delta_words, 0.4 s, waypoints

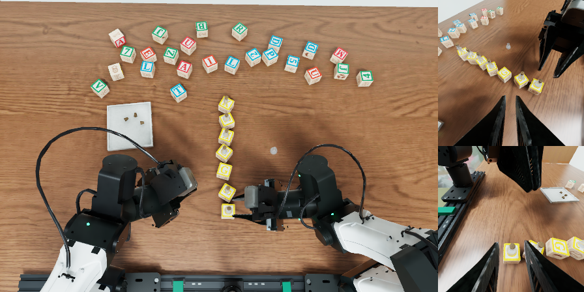R 53 792 147, -93 38 2, -1 -8 100, 33. L -49 762 182, 73 57 38, 46 1 -89, 16. Camera 877, 2 94 34, 100 -2 0

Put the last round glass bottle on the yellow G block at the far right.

R right 40 up 7 away 8 tipnear 3 tipright 2 open 7 L left 41 down 21 away 51 tipnear 14 ccw 38 tipleft 11 open 1
